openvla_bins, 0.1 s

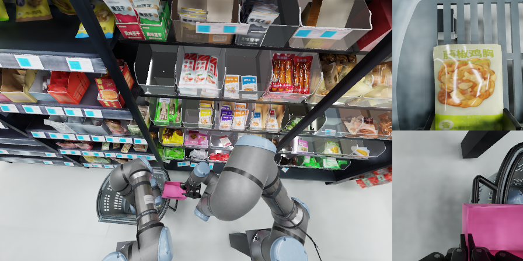R -57 384 1025, -29 62 73, -96 -20 -21, 5. L -344 605 1452, -3 67 74, -100 -6 2, 75. Camera 1622, 1 -52 -86

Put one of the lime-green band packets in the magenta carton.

128 128 128 128 128 128 0 128 126 124 128 128 128 217
